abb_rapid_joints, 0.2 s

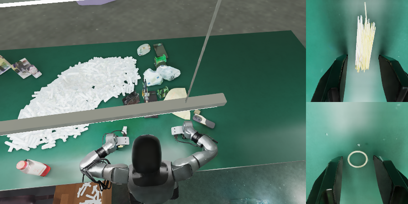R joints -55 -68 55 -9 -1 40 70, 249 -226 13, -2 1 -100, 100 -7 -2, 32. L joints -36 78 -42 -33 9 55 -71, 201 220 12, 0 0 -100, -100 -7 0, 33. Camera -86 -12 1072, 50 -2 -87, -5 -100 -1
T_ROB_R: MoveAbsJ [-54.9,-68.4,55.3,-9.0,-1.3,39.8,70.3], vmax, fine, tool0;
T_ROB_R: g_MoveTo 31.8;
T_ROB_L: MoveAbsJ [-36.3,77.6,-42.4,-32.7,8.5,55.2,-71.2], vmax, fine, tool0;
T_ROB_L: g_MoveTo 33.2;

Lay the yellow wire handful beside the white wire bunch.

T_ROB_R: MoveAbsJ [-54.8,-68.2,55.6,-9.1,-1.8,39.6,70.2], vmax, fine, tool0;
T_ROB_R: g_MoveTo 32.3;
T_ROB_L: MoveAbsJ [-35.8,76.9,-43.1,-32.6,9.2,55.5,-70.2], vmax, fine, tool0;
T_ROB_L: g_MoveTo 33.4;
